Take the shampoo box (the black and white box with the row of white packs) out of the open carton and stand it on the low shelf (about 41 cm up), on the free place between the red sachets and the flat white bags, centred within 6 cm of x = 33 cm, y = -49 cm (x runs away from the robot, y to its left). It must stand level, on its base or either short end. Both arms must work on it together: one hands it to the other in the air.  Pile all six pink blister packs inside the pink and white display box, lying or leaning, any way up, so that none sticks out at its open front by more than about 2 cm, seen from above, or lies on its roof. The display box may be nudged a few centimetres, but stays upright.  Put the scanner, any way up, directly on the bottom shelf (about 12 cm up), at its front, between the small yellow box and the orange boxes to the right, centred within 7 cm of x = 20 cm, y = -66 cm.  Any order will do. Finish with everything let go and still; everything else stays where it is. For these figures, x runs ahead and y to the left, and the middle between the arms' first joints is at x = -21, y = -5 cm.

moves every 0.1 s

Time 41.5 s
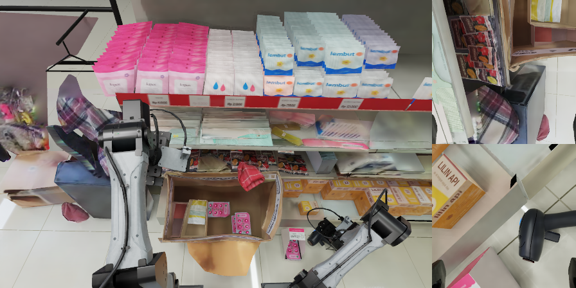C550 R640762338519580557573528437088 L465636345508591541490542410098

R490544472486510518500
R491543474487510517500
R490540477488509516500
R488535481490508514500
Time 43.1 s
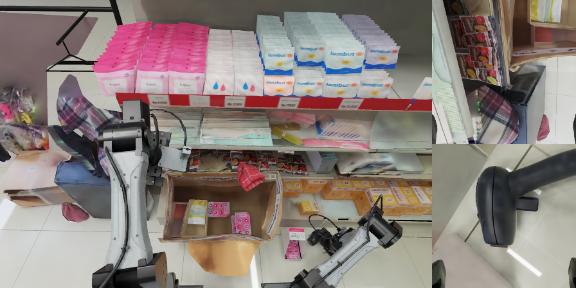C550 R642786331512591540559526423088 L465636345508591541490542410098

R487504496499501506500
R487504496499501506500
R487504496499501506500
R487504496499501506500
R488503496499501505500
R490502497499500504500
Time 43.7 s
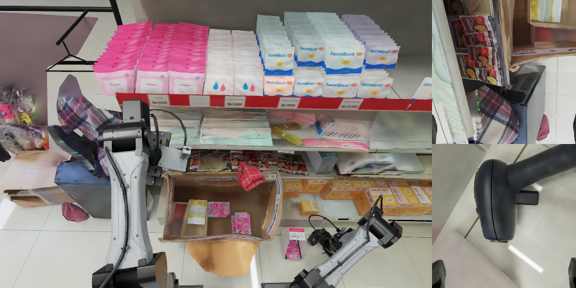C550 R641786331510592538557526422088 L465636345508591541490542410098

R492501499
R493501499
R493501500
R494500500
R494500500
R494500500
R494500500
R494500500
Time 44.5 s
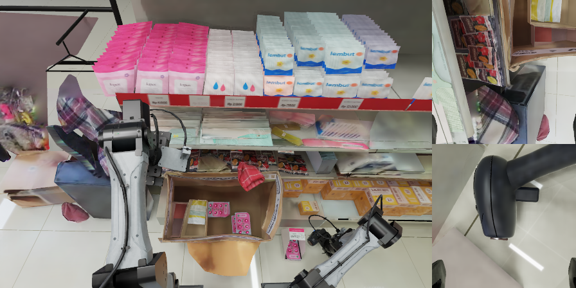C550 R640786330510592538557526422088 L465636345508591541490542410098

R494500500
R496500500
hold
hold
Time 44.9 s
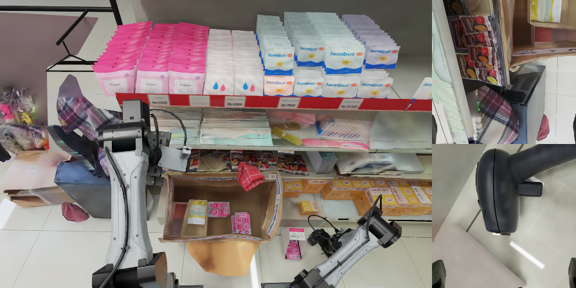C550 R639787330508592538557527422088 L465636345508591541490542410098

hold
R501509506501500500485
R501519512501500499485
R502527518501500499491
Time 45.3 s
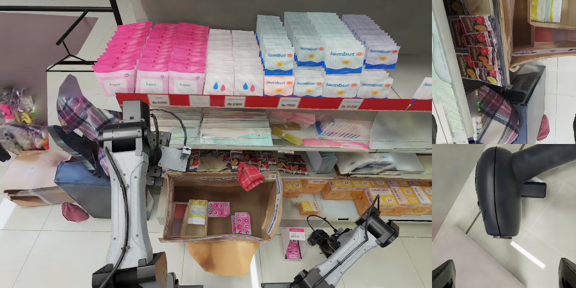C550 R638790332507592538557528422074 L465636345508591541490542410098

R502529521501500498500
R507528520502501497500
R511526518501501497500
R512518512501502497500
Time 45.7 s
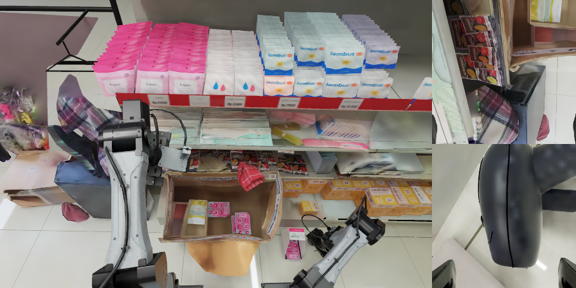C550 R637800338506592539558529424073 L465636345508591541490542410098

R511515509500502497500
R508514507
R507512505
R505512503
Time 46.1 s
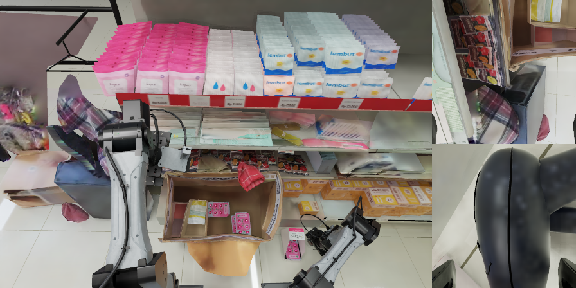C550 R638805340507591540558529424073 L465636345508591541490542410098

R506510502
R508510504
R507507503
R506507502
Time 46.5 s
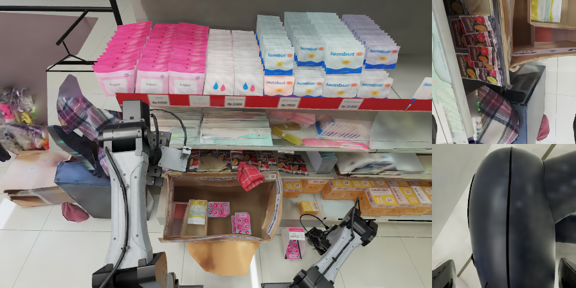C550 R639807341507591540557529423073 L465636345508591541490542410098

R505507502
R506509503
R506509503
R506507501
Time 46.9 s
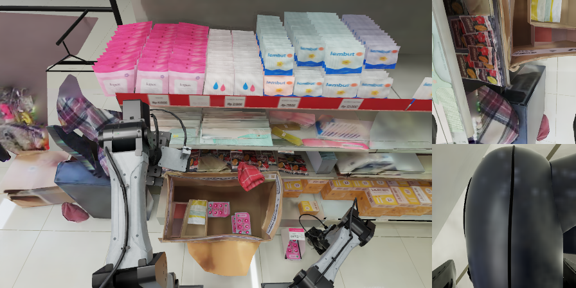C550 R639810342507591540557529423073 L465636345508591541490542410098

R505503500
R505501499
R506501500
R506501500
R506501500
R506501500
R506501500
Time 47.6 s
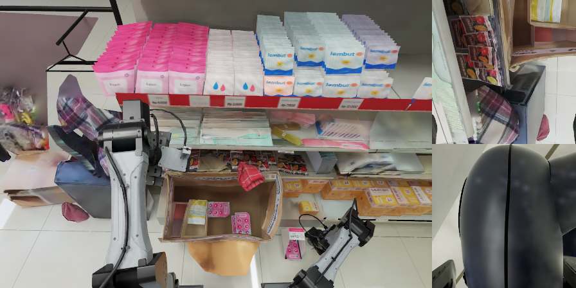C550 R639810342508591540557529423073 L465636345508591541490542410098

R505500500
R503500500
hold
hold
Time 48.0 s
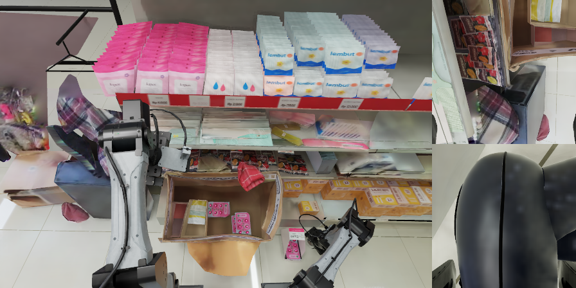C550 R640810342509592539557527423073 L465636345508591541490542410098

R501500500500500500460
R501500500500500500460
R501500500500500500460
R501500501501500500460
